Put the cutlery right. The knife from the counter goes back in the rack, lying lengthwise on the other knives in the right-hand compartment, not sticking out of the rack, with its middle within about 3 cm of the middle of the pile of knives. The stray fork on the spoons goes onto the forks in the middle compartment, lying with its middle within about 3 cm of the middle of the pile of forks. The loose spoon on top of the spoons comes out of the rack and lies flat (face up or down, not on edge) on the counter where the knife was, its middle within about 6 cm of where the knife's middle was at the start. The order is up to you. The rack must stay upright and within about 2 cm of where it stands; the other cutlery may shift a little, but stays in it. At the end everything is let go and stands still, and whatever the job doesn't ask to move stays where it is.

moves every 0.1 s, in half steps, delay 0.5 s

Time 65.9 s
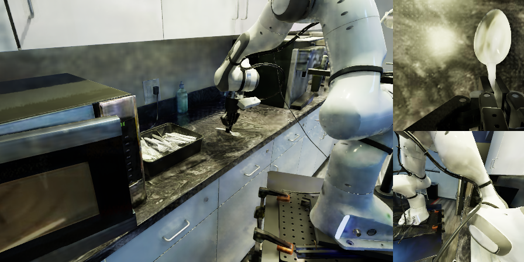C523 R536620521490600500432493427008e576485433

R501506523503496498524
R499506522502498499523
R501506521501498497514
R500506519501498497505
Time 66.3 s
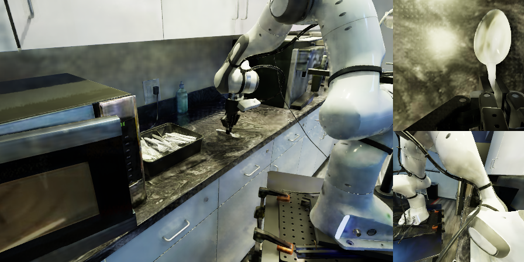C523 R536622521491600500432493427008e576486434

R501504513
R502502506
hold
R502498496
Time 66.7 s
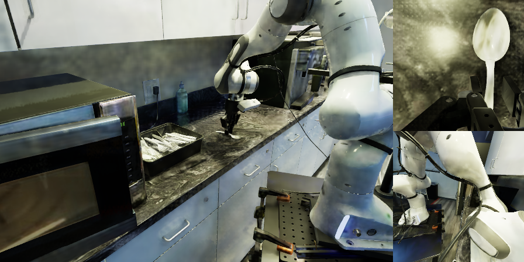C523 R536622522490600500433494426029e575486434

R501498494
R501496494
R500498496
R500498496
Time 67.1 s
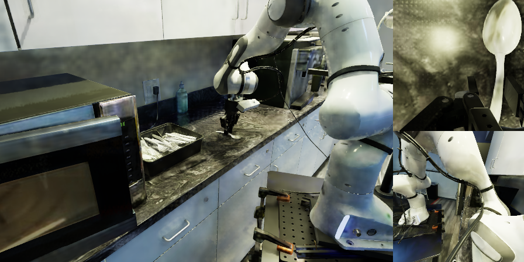C523 R536623525491600501433495426032e575488435

R500498496
R501498497
R501498497
R501498497
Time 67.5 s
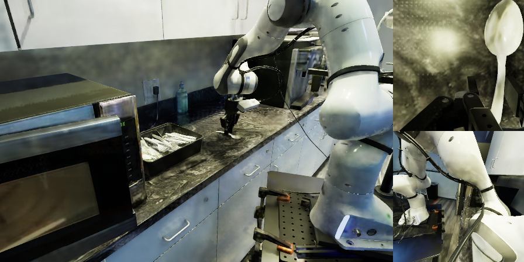C523 R536623525491600501433495426032e575488436

R501498497
R501498497
R501498497
R501498497
R501498497
R501498497
R501498497
R501498497
R506472494500500500514
R510448489500500500514
R515414483500500500532
R521390477500500500523
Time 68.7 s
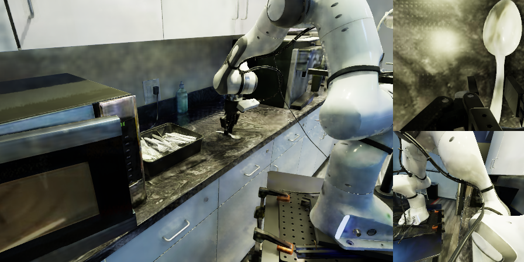C523 R536623524492600500433495426032e574488435

R522388474500500500534
R522396472500500500526
R515434474500500500517
R511468479500500500509
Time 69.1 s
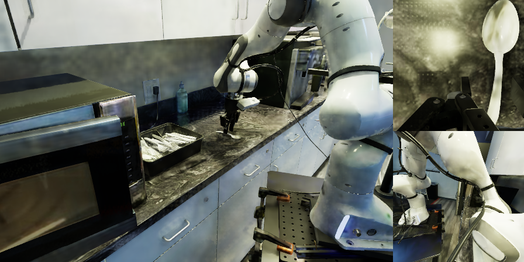C523 R536620525492600500433495426044e575486434

R505494485
R504508491
R501508494
R501506497
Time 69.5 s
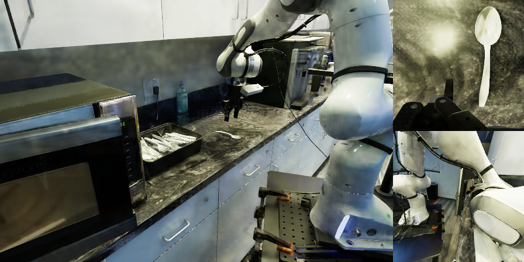C523 R539604523492600500433494426075e579479427

hold
hold
R500500504
R499500506
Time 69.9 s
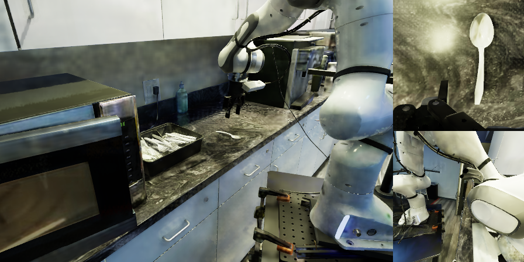C523 R540601521491600500433494426080e581477424

R499500506
hold
hold
hold
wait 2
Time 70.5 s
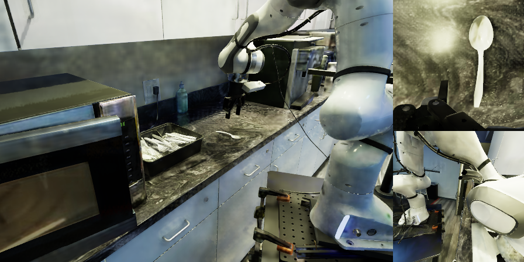C523 R540602521492600500433494426080e581477424

hold
hold
hold
hold
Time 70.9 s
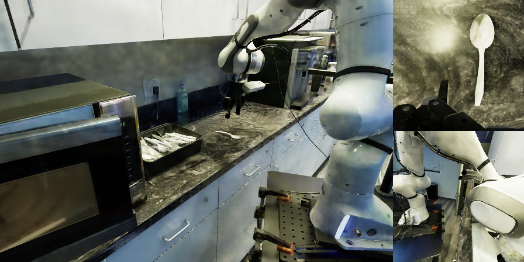C523 R540602521492600500433495426080e581477424

hold
hold
hold
hold
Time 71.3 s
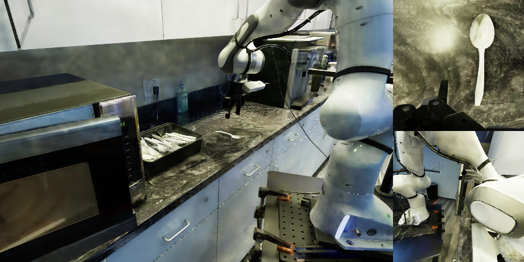C523 R540602521492600500433495426080e581477424

hold
hold
hold
hold
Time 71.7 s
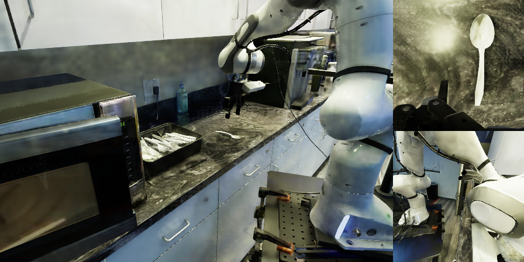C523 R540602521492600500433495426080e581477424

done
